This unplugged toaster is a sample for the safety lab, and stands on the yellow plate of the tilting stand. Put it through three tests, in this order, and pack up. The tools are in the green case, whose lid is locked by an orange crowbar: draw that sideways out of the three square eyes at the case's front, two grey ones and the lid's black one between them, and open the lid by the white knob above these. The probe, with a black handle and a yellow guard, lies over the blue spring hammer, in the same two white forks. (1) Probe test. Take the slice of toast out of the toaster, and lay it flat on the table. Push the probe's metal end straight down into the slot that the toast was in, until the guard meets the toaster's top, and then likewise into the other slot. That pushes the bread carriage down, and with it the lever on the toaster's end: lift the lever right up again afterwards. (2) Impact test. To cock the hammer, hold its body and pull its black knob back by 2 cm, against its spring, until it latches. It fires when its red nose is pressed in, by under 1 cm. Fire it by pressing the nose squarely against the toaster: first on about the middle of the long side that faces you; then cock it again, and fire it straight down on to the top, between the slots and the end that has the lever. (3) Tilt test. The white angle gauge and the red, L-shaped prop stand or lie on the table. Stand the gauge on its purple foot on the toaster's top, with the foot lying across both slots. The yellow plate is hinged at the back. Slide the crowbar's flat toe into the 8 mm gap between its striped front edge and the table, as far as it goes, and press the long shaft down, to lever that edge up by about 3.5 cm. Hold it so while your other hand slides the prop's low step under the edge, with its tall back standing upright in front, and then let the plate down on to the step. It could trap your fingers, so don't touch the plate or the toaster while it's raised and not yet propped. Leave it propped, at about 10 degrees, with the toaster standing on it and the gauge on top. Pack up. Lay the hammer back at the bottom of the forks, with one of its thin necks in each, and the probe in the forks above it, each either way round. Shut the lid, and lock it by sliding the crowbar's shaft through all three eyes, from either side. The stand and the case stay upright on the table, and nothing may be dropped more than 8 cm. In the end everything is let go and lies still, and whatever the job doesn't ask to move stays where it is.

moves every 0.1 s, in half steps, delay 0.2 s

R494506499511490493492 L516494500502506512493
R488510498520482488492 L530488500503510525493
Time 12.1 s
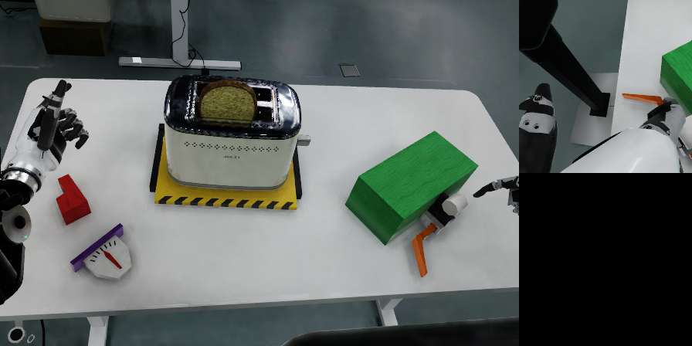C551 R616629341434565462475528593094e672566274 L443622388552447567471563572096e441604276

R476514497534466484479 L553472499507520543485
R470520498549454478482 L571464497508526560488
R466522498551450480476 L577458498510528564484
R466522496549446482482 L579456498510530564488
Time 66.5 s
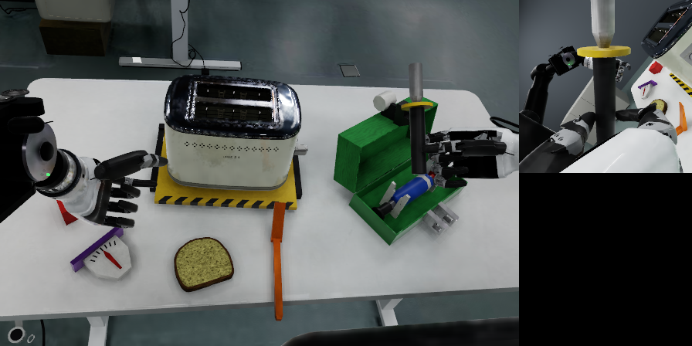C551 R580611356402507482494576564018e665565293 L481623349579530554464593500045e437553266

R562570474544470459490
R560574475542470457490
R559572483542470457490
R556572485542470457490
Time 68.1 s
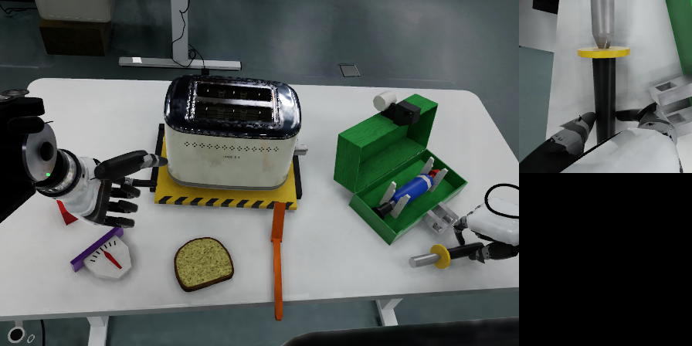C551 R620664349489599497470500595018e668570288 L481623349579530554464593500045e437553266

R500502498500500500506
hold
hold
hold
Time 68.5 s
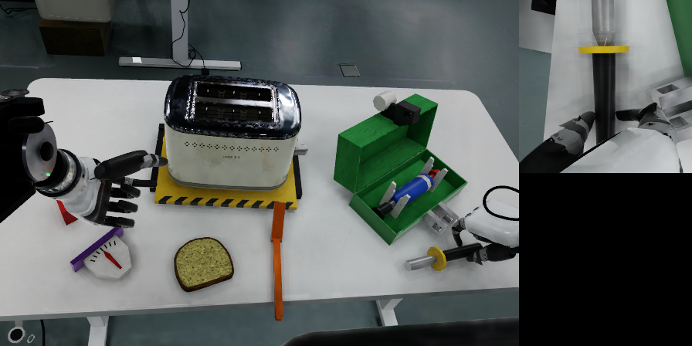C551 R620664349488599497470499596019e668570289 L481623349579530554464593500045e437553266

R506500499500500500516
R510496501500500500516
R510496501500500500508
R506498503
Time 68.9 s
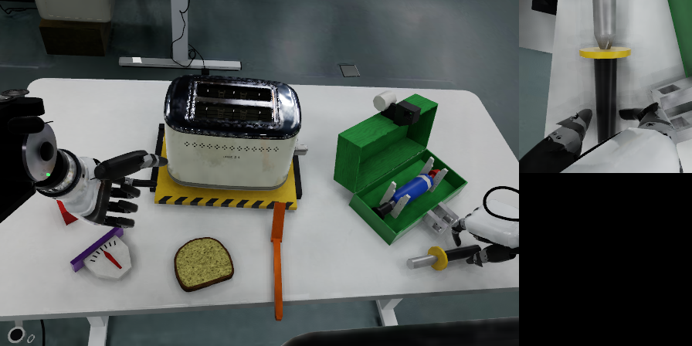C551 R621664348488599497470499595031e668570288 L481623349579530554464593500045e437553266

hold
hold
hold
hold
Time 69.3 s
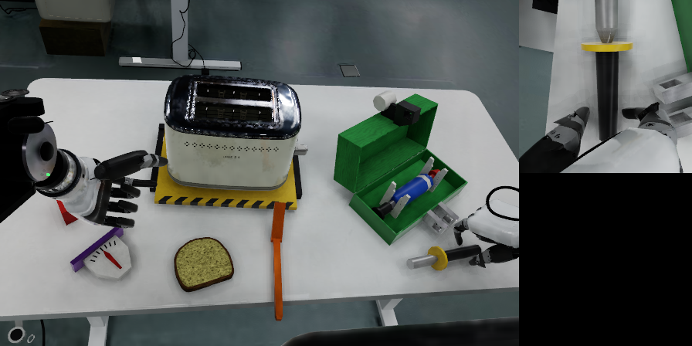C551 R621664348488599497470499595032e668569287 L481623349579530554464593500045e437553266

R500478502
R500458500
R475438519503498504500
R451428536505496509500
R419428552504494513500
R400436560500496514500
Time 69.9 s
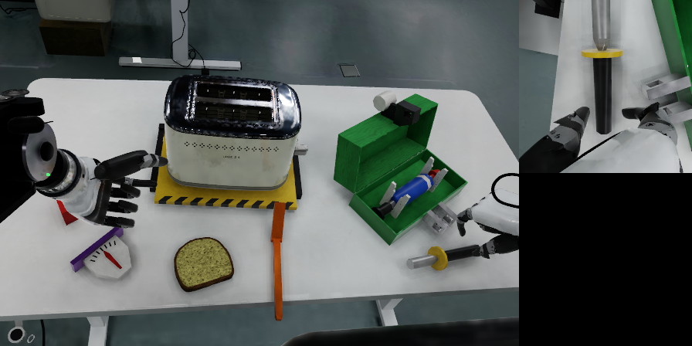C551 R617654351485599497469498595032e668567287 L481623349579530554464593500045e437553266

R392432559494500513500
R394422555491502511500
R394416555489504511496
R394416555487506508500
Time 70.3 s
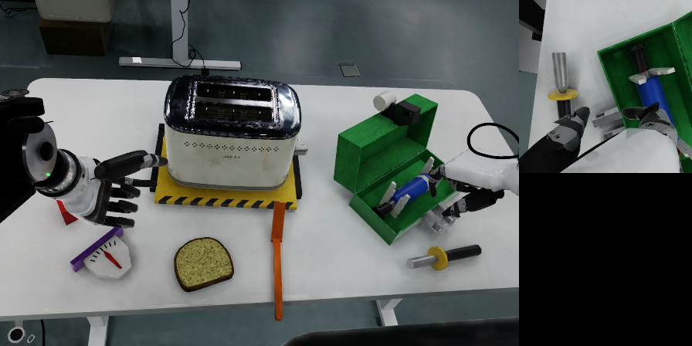C551 R597640363475597492472500596032e662566297 L481623349579530554464593500045e437553266

R390426558487506508500
R383434562485508508500e411502577
R377466563485506510500e397516578
R375498563487504510500
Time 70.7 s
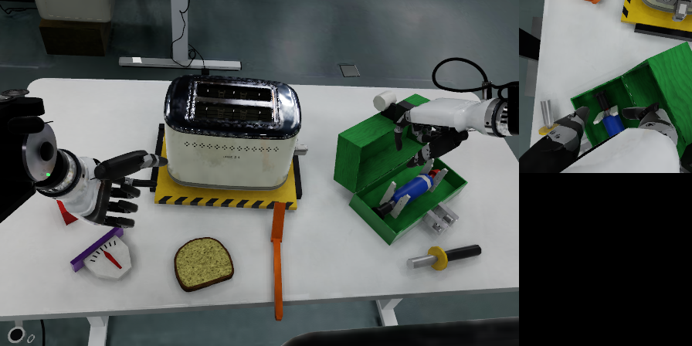C551 R577623376468593484480510597032e648565311 L481623349579530554464593500045e437553266

R379534559491502511500
R380556557496498514500
R413564537497496510500
R439556520497496506500
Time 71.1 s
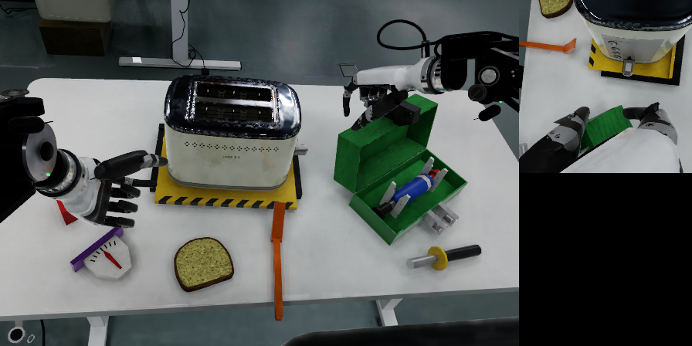C551 R554627391458589480482513597032e628570322 L481623349579530554464593500045e437553266

R468530510
R486514498
R496504498
hold
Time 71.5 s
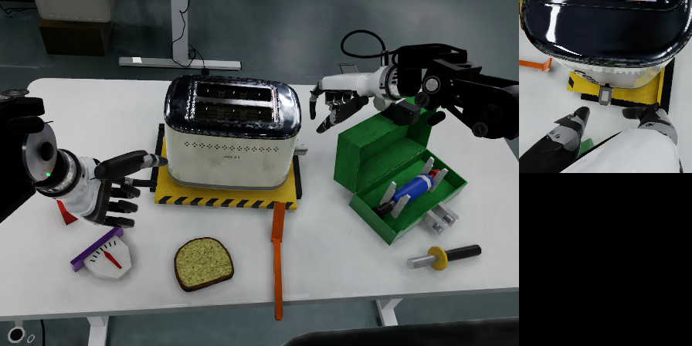C551 R547634394456587478480514597032e617576325 L481623349579530554464593500045e437553266

hold
R498510498
R497518496
R493534491
R489546489
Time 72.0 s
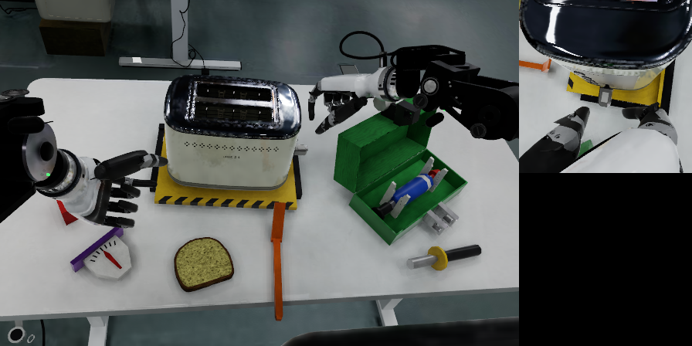C551 R546635393456587478480514597032e617577325 L481623349579530554464593500045e437553266

R490554487
R490552487
R491540489
R493528491
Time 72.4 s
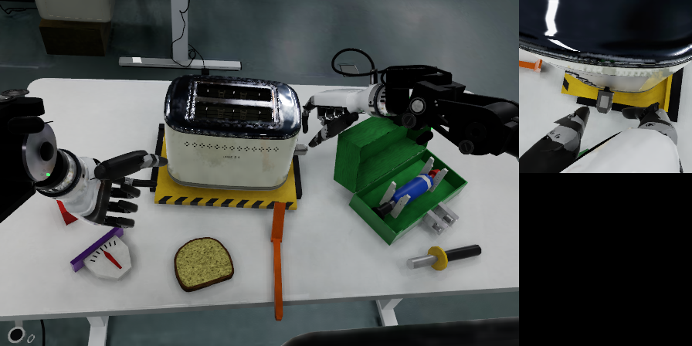C551 R544644392456587479480514597032e616581325 L481623349579530554464593500045e437553266

R493516495498500500487
R488510496498500500487
R490504497500498500485
R496500499500498500490
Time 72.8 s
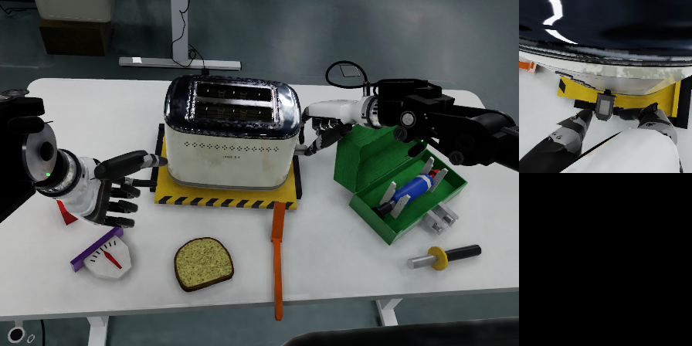C551 R543648391456587478480515597020e615584325 L481623349579530554464593500045e437553266

R498500500500500500493
R498500500500500500493
R498500500500500500493
R498494500
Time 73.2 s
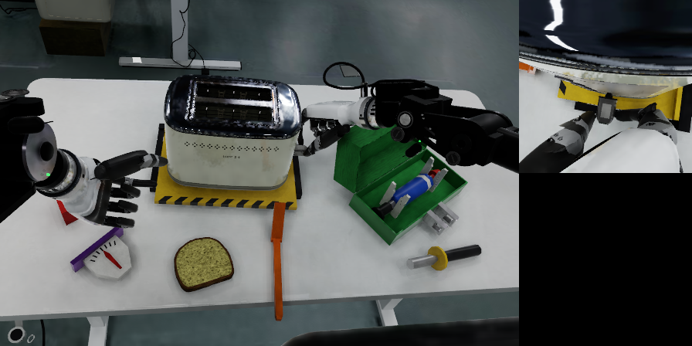C551 R543648390457587477479515597018e614583325 L481623349579530554464593500045e437553266

R498486500
R498472500
R498462500
R498466500
R498472500
R498480500
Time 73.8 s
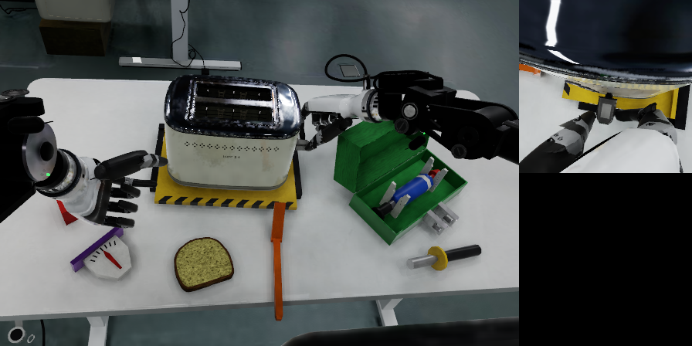C551 R543643390457587477480515597018e615581325 L481623349579530554464593500045e437553266

R498486500
R498490500500500502514
R498494500500500502507
R498496500
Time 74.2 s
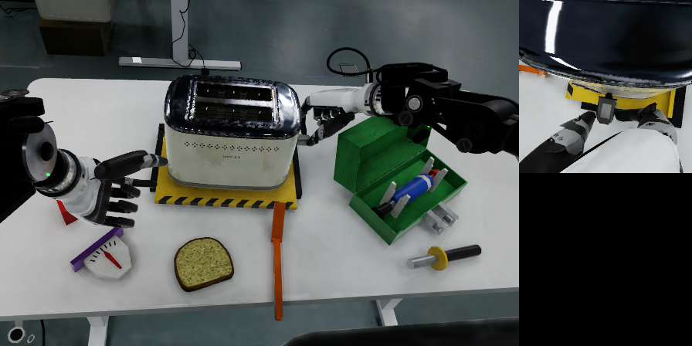C551 R543640390457587477480515597019e615580325 L481623349579530554464593500045e437553266

hold
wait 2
R504496501500500500510
R510496501500500500510
R513486506500500500506
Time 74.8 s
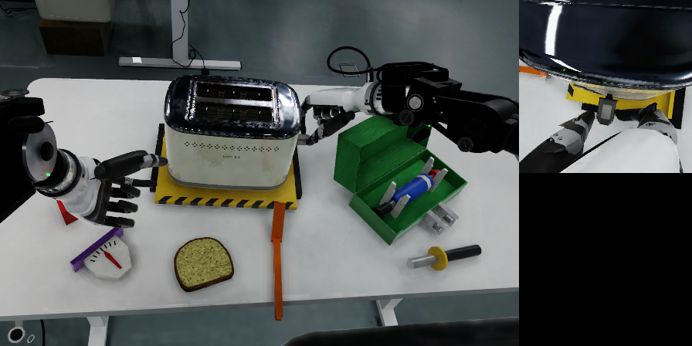C551 R543640390456587477479515597022e616579325 L481623349579530554464593500045e437553266

R513480508
R521460513
R528446516
R524452517
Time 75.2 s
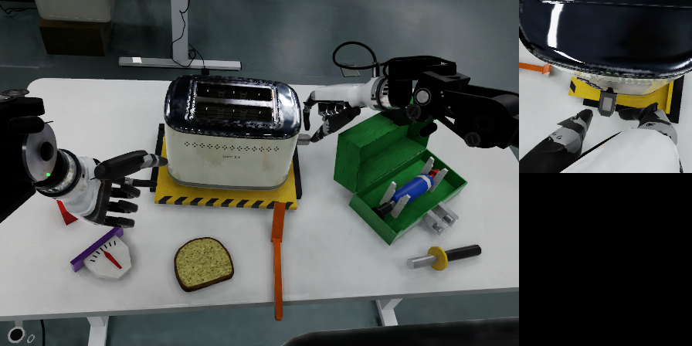C551 R545636391457587476479516597025e617577325 L481623349579530554464593500045e437553266

R517466512
R509484505
R504492502
hold
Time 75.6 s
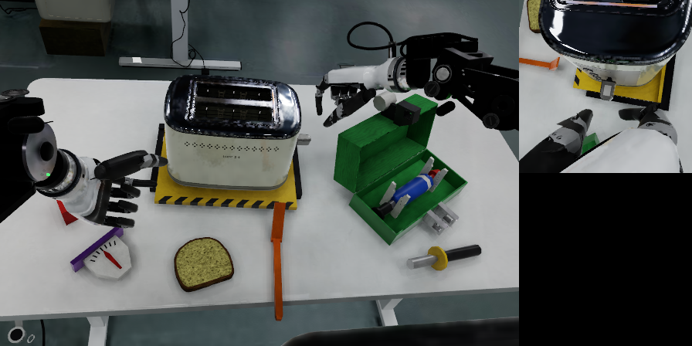C551 R549629393456587477479515597025e620573325 L481623349579530554464593500045e437553266

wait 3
R522494489508490497505
R542486475517480494505
R584476460528472489508
R612468448536468486508
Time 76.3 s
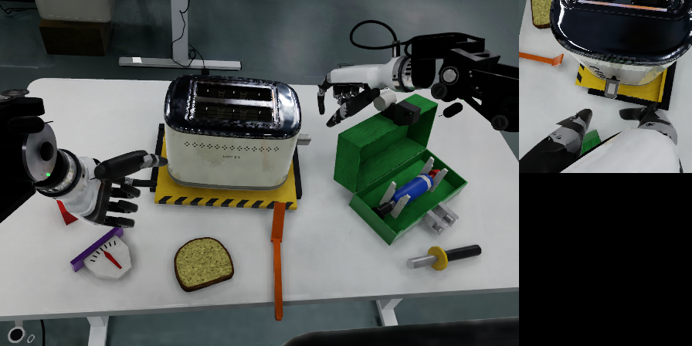C551 R552627390460589479472510595027e627571322 L481623349579530554464593500045e437553266

R630480448538480485512
R635492455536490484510
R631530468530496484511
R625560484526502483508
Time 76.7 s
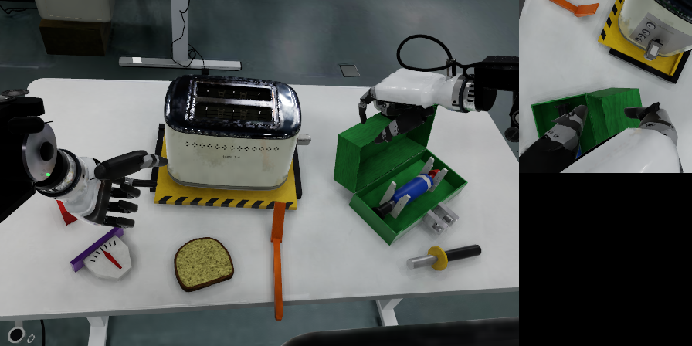C551 R574623379473596499454488588039e648566312 L481623349579530554464593500045e437553266

R607592498518494482505
R590606509516486484500
R563592510510484487500
R540572505503484490500
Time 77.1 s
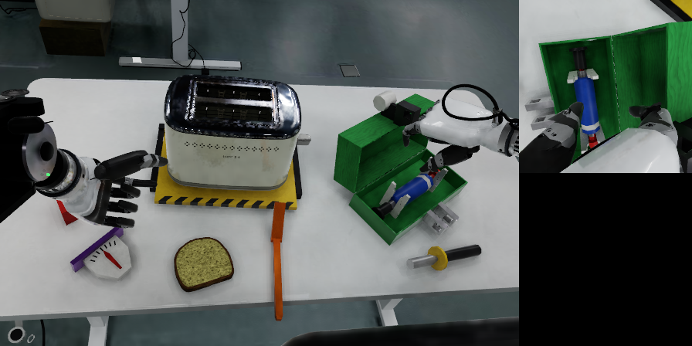C551 R596638380485597517446478581045e658568303 L481623349579530554464593500045e437553266

R515536506502490496500
R504518499
R499506496
R498504498
